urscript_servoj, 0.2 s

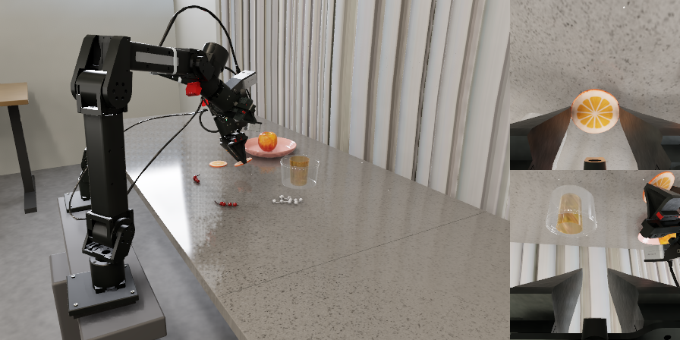R joints 38 92 84 -31 17 15, 397 -6 197, 75 21 -63, -26 97 1, 26. L joints -15 110 88 -48 12 -11, 422 118 47, 30 -26 -92, 11 97 -24, 54. Camera -31 -1004 457, 38 86 -34, 91 -41 0
servoj([0.6575, 1.6057, 1.4584, -0.5482, 0.3050, 0.2605]) # right
rq_move(176) # right
servoj([-0.2548, 1.9277, 1.5334, -0.8360, 0.2038, -0.1872]) # left
rq_move(91) # left

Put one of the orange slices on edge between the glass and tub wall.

servoj([0.6756, 1.6321, 1.5100, -0.5946, 0.3224, 0.2805]) # right
rq_move(177) # right
servoj([-0.2433, 1.8384, 1.4201, -0.6598, 0.3076, -0.0871]) # left
rq_move(215) # left
